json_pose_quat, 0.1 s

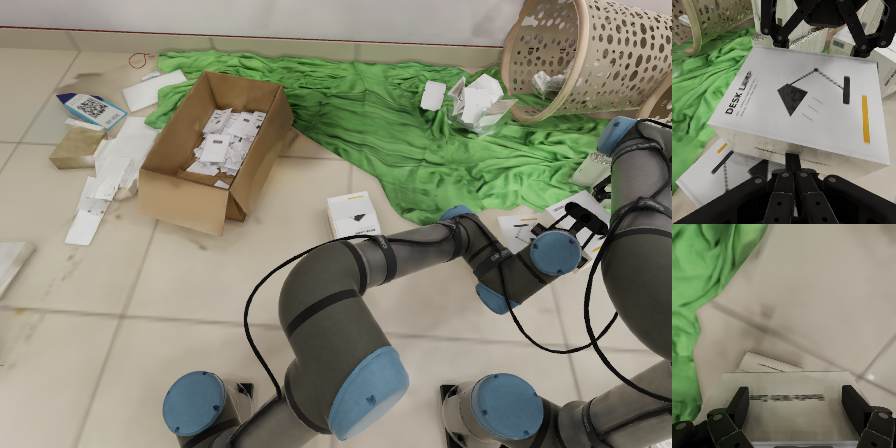R 412 -629 228, -9 18 -98, -90 -44 0, 88. L 351 -501 230, 47 -52 -71, -75 -66 -1, 0. Camera -105 25 1048, 53 1 -85, 1 -100 0
{"right": {"position": [0.412, -0.629, 0.228], "rotation": [0.054, -0.845, 0.524, 0.087], "gripper": 0.088}, "left": {"position": [0.351, -0.501, 0.230], "rotation": [0.154, 0.843, -0.383, 0.346], "gripper": 0.000}}

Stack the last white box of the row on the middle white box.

{"right": {"position": [0.409, -0.614, 0.228], "rotation": [0.060, -0.831, 0.546, 0.087], "gripper": 0.087}, "left": {"position": [0.356, -0.485, 0.233], "rotation": [0.166, 0.831, -0.403, 0.344]}}
